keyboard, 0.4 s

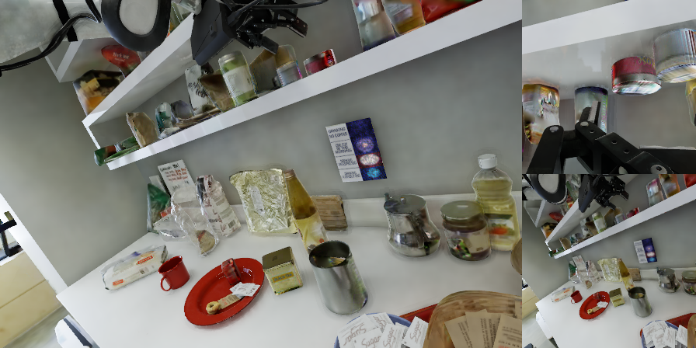R 99 -87 573, 63 62 47, -57 -5 82, 85. Camera 477, -10 25 96, 93 37 0

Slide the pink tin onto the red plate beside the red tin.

> d19 f6 s8 i4 q10 j2 x1
